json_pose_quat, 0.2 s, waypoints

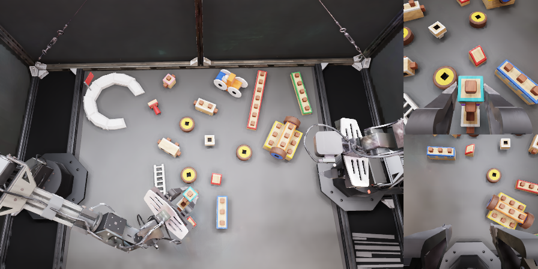R 3 -289 234, 1 41 -91, 100 -1 0, 51. L -53 39 91, 50 -51 -70, -72 -70 0, 31. Camera -146 0 925, 31 0 -95, -3 -100 -1
{"right": {"position": [0.003, -0.289, 0.234], "rotation": [0.144, -0.694, -0.689, -0.149], "gripper": 0.051}, "left": {"position": [-0.053, 0.039, 0.091], "rotation": [0.151, 0.849, -0.360, 0.357], "gripper": 0.031}}

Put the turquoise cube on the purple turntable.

{"right": {"gripper": 0.052}, "left": {"position": [-0.054, 0.041, 0.085], "rotation": [0.145, 0.850, -0.359, 0.358], "gripper": 0.000}}
